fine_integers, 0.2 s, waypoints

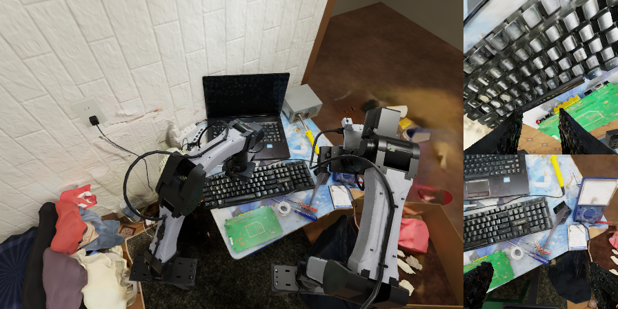R 267 -267 310, 46 3 -89, 2 -100 -3, 94. L 297 0 92, -17 -3 -99, -31 -95 8, 37. Camera -103 9 898, 54 3 -84, 6 -100 1
26709,-26715,31023,-30240,-155,-7382,9400,29710,48,9223,30339,-4866,-2455,3693

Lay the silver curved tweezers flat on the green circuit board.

26704,-26713,31034,-30239,-155,-7387,9400,31800,1720,9167,29621,-9398,-2221,3056
